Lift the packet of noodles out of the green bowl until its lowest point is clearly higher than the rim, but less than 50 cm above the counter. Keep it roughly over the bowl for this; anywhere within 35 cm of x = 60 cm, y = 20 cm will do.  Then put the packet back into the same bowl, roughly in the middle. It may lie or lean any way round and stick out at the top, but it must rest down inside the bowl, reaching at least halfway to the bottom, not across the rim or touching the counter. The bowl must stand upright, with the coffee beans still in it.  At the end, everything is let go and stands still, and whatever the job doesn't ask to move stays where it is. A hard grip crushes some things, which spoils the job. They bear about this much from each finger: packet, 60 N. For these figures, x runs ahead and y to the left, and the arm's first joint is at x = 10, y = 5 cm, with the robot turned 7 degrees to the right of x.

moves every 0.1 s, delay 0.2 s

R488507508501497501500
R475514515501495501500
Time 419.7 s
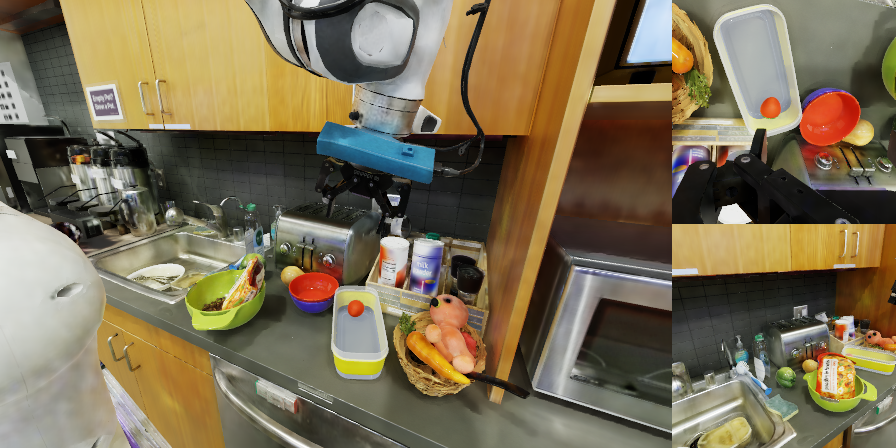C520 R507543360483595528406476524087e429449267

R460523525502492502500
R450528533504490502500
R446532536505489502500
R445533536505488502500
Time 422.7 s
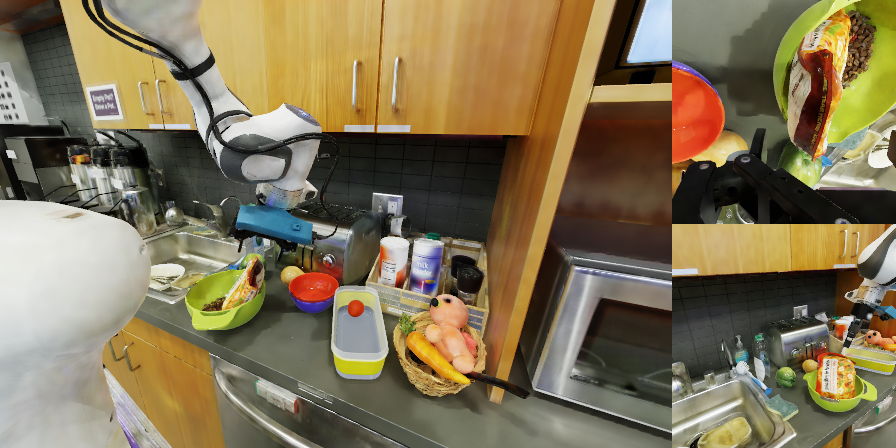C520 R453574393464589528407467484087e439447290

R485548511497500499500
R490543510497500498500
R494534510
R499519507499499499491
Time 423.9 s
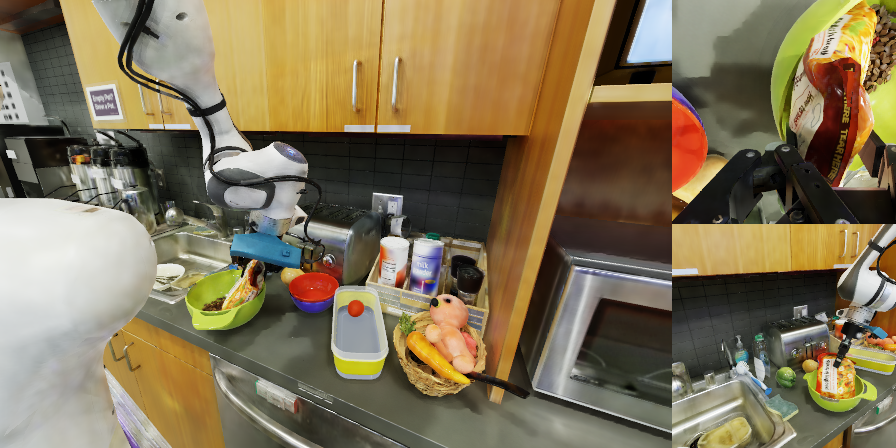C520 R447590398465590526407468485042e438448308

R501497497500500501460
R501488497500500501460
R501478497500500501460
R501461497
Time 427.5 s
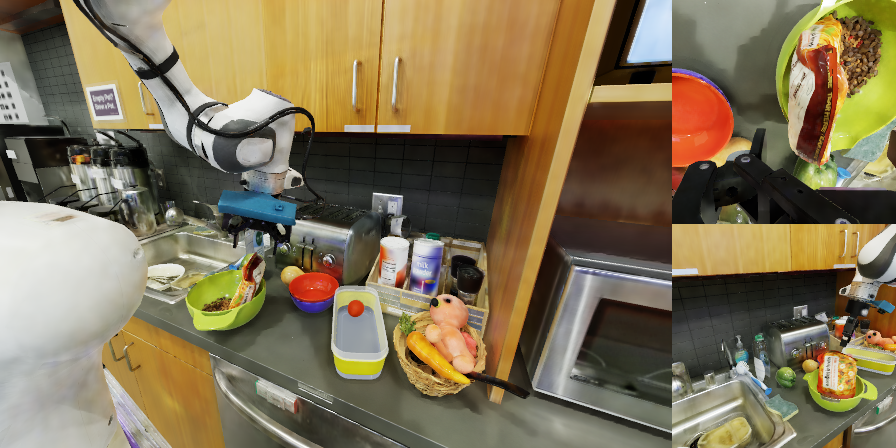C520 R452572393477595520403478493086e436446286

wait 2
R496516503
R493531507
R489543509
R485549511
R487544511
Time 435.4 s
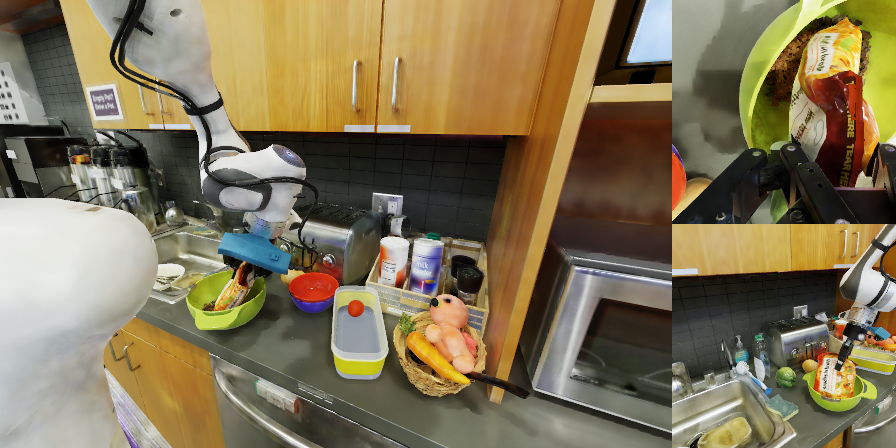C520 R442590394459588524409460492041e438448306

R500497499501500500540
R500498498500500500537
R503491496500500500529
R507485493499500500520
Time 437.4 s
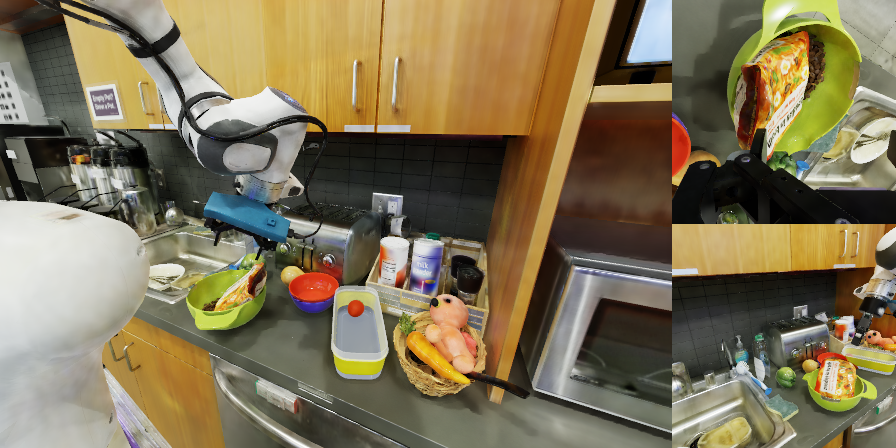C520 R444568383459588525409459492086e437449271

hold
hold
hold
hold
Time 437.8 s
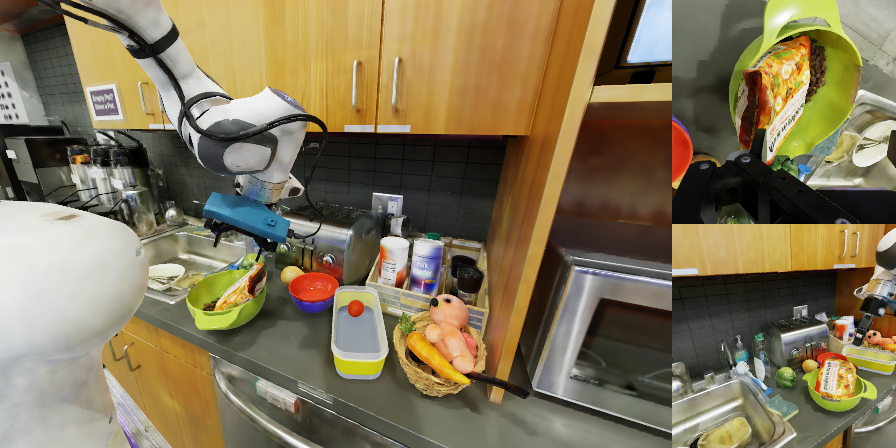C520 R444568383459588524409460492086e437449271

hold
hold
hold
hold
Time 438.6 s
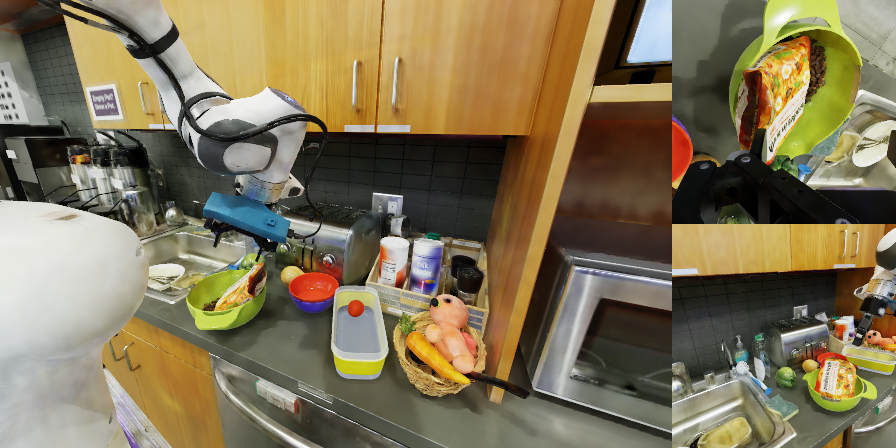C520 R444568383459588524409460492086e437449271

done
